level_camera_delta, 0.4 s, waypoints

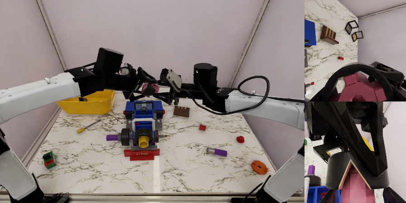R 25 354 494, -92 17 35, 26 -38 89, 58. L -16 347 498, 77 45 45, 49 -87 1, 78. Camera 647, 1 65 76, 100 -1 0

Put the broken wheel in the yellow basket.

R536502482498501497501 L500500500499500500460
